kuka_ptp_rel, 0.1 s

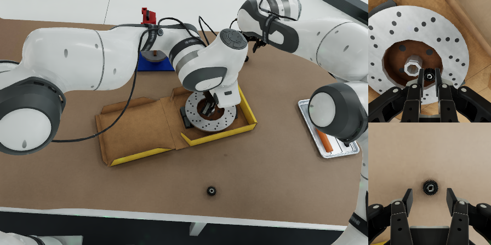R joints 4 51 13 -61 -12 117 14, 779 -246 55, 9 1 -100, 6 -100 0, 52. L joints -20 38 -39 -90 31 117 51, 476 -86 58, 3 6 -100, -90 44 -1, 19. Camera -9 7 837, 49 -1 -87, 4 -100 4

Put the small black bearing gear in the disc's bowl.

R: PTP_REL {A1 0.04, A2 0.05, A3 -0.03, A4 0.08, A5 0.01, A6 -0.03, A7 0.01}
R: GRIP(52.9)
L: PTP_REL {A1 0.02, A2 0.05, A3 -0.04, A4 0.02, A5 0.04, A6 -0.01, A7 0.01}
L: GRIP(0.0)
